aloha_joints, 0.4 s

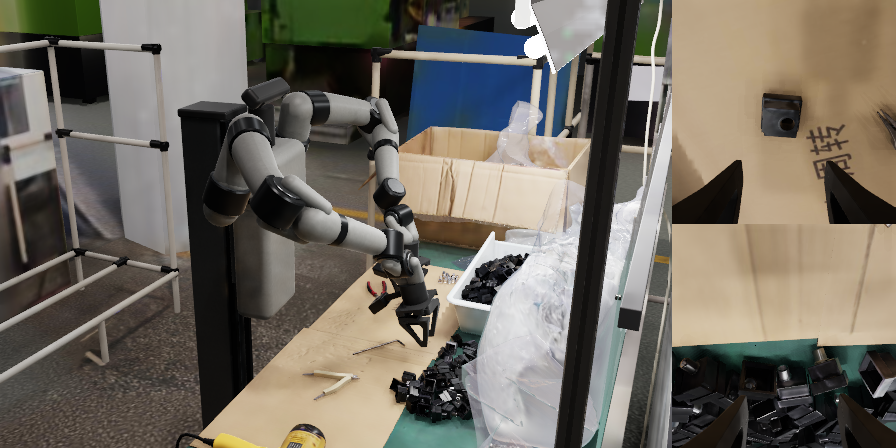R joints -69 46 -86 -108 -51 -14 -54, 452 -82 63, 29 1 -96, 8 100 4, 46. L joints -70 57 -93 -128 -7 42 -54, 349 123 66, 0 -1 -100, -93 37 0, 42. Torso joints 520. Base. Camera 767 -1520 860, -32 88 -34, 94 34 0
[-1.226, 0.997, -1.625, -2.235, -0.114, 0.725, -0.941, 0.46, -1.198, 0.799, -1.505, -1.883, -0.884, -0.248, -0.937, 0.51, 0.520, 0.000, 0.000, 0.000]

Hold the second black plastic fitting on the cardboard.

[-1.229, 0.987, -1.630, -2.230, -0.126, 0.707, -0.946, 0.47, -1.200, 0.766, -1.501, -1.846, -0.940, -0.310, -0.904, 0.52, 0.520, 0.000, 0.000, 0.000]
